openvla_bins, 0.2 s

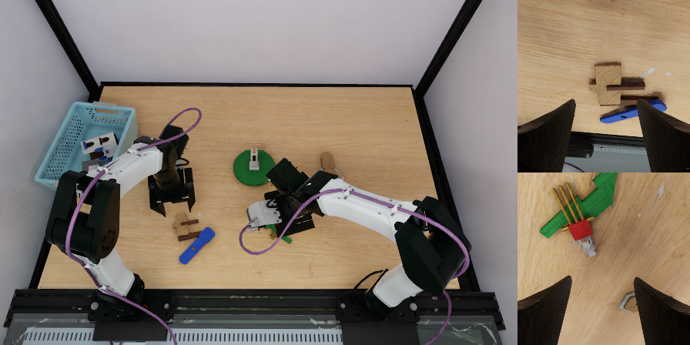R 95 110 964, -23 33 91, -30 -92 26, 65. L -227 99 985, -3 47 88, 98 -15 11, 65. Camera 963, 1 -50 -87

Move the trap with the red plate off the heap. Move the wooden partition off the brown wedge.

123 131 126 122 129 115 184 128 129 127 129 127 128 182
